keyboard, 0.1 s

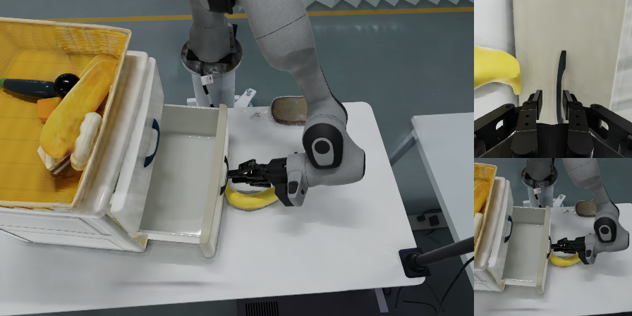R 2 774 356, -90 42 10, -42 -91 4, 27. Camera 865, 0 88 47, 100 -1 0

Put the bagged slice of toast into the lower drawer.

> r1 x1
